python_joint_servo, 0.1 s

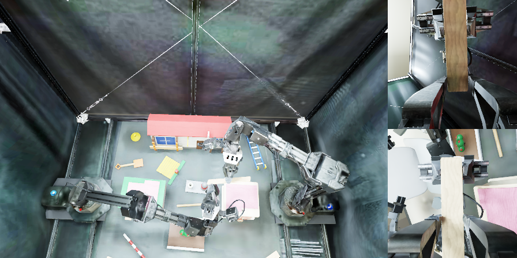R joints -32 -1 -3 43 106 -6, 32 -137 311, -67 13 -73, 69 -26 -67, 25. L joints -13 58 -32 132 113 -22, 20 -79 278, 68 -9 73, 70 -22 -68, 27. Camera -216 4 1238, 43 -1 -90, 2 -100 2
right.servo_j([-0.559, -0.017, -0.050, 0.744, 1.845, -0.099])
right.gripper.move(0.025)
left.servo_j([-0.224, 1.013, -0.551, 2.302, 1.969, -0.392])
left.gripper.move(0.027)

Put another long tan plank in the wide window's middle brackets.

right.servo_j([-0.559, -0.013, -0.055, 0.744, 1.840, -0.104])
right.gripper.move(0.016)
left.gripper.move(0.019)
